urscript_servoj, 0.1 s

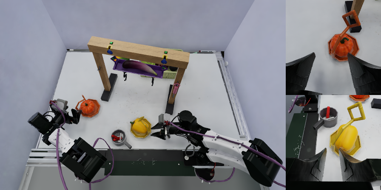R joints 46 55 10 26 -40 -12, 113 -40 94, 4 97 -26, 100 -5 -1, 31. L joints 55 52 18 -8 67 40, 232 386 103, 93 -27 -26, -29 -96 -1, 80. Camera -172 21 944, 51 -1 -86, 0 -100 1
servoj([0.8077, 0.9653, 0.1713, 0.4581, -0.6944, -0.2068]) # right
rq_move(170) # right
servoj([0.9619, 0.9005, 0.3107, -0.1393, 1.1639, 0.6984]) # left
rq_move(34) # left

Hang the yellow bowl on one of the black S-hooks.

servoj([0.8583, 1.0474, 0.1573, 0.6028, -0.6178, -0.1592]) # right
rq_move(171) # right
